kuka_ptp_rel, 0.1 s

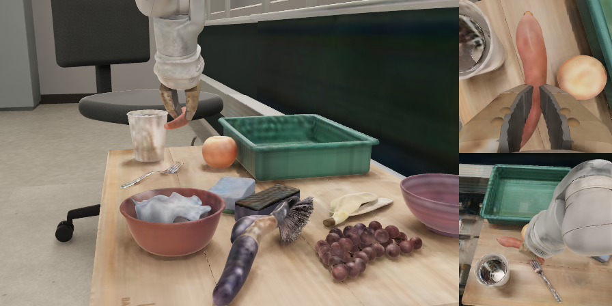R joints -3 48 74 98 -55 49 20, 479 222 109, 14 38 -91, 92 -39 -2, 23. Camera 272 -769 288, 29 92 -25, 95 -30 0

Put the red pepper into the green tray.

PTP_REL {A1 0.04, A2 0.07, A3 -0.03, A4 0.01, A5 -0.07, A6 -0.02, A7 0.06}
GRIP(18.2)
